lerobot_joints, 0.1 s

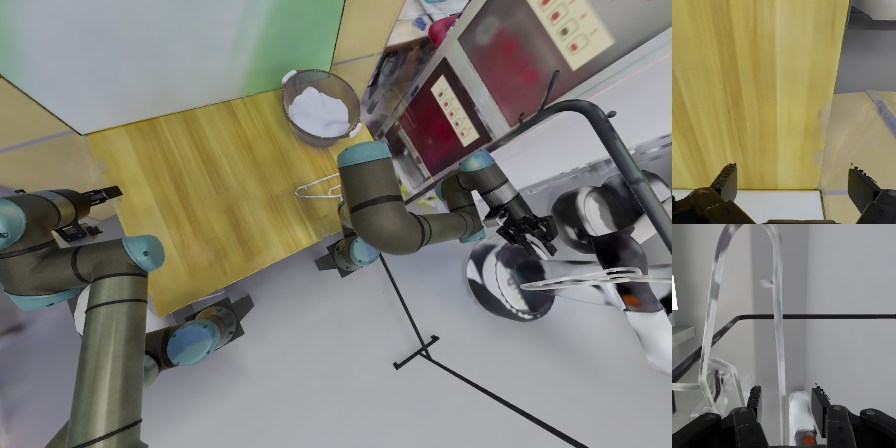R joints -15 -105 125 -201 -156 -89, -206 -634 540, -99 -16 -2, 2 0 -100, 44. L joints 77 -110 124 -134 -85 -10, 473 354 291, 49 -2 -87, 2 100 -1, 87. Camera 54 7 990, 10 -31 -95, -45 -86 23
{"right_j1.pos": -15.4, "right_j2.pos": -104.5, "right_j3.pos": 125.3, "right_j4.pos": -200.6, "right_j5.pos": -155.5, "right_j6.pos": -89.0, "right_grip.pos": 51, "left_j1.pos": 76.8, "left_j2.pos": -110.3, "left_j3.pos": 124.4, "left_j4.pos": -133.8, "left_j5.pos": -85.2, "left_j6.pos": -10.5, "left_grip.pos": 100}

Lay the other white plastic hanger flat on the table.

{"right_j1.pos": -16.1, "right_j2.pos": -102.2, "right_j3.pos": 122.5, "right_j4.pos": -202.2, "right_j5.pos": -158.1, "right_j6.pos": -90.9, "right_grip.pos": 50, "left_j1.pos": 76.8, "left_j2.pos": -110.3, "left_j3.pos": 124.4, "left_j4.pos": -133.8, "left_j5.pos": -85.2, "left_j6.pos": -10.5, "left_grip.pos": 100}
